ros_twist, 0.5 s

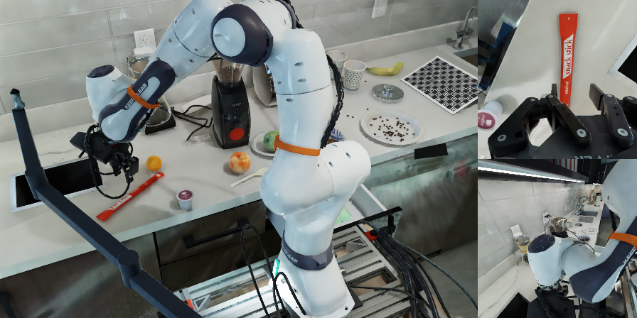R 460 345 95, 0 0 -100, 87 49 0, 51. Camera -576 432 966, 71 -31 -64, -41 -91 0

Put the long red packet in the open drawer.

twist: {linear: {x: 0.010, y: -0.025, z: -0.069}, angular: {x: 0.00, y: 0.00, z: 0.00}}
gripper: {position: 0.051}
